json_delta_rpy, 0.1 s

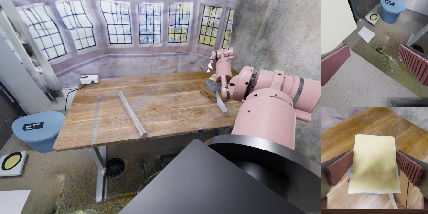R 446 -1032 164, 15 -70 -70, -98 -21 0, 72. L 570 444 -11, 73 0 -69, 0 -100 -1, 81. Base. Head -45 41. Camera 40 -42 724, 53 -53 -66, -71 -71 0

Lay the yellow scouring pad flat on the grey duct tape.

{"right": {"position": {"x": 0.6, "y": -0.4, "z": -1.7}, "rotation": {"roll": -0.1, "pitch": -0.3, "yaw": -0.1}, "grip": 0.83}}
